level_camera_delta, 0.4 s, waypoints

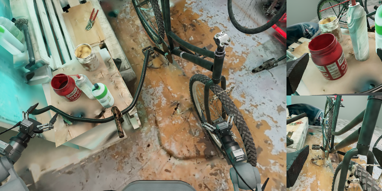R 242 834 274, -22 15 96, 94 -23 25, 93. L -496 785 275, 33 31 89, 89 23 -40, 95. Camera 997, -7 92 38, 100 8 0

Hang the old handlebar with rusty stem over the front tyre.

R380582518529493473487 L441539490506498540490
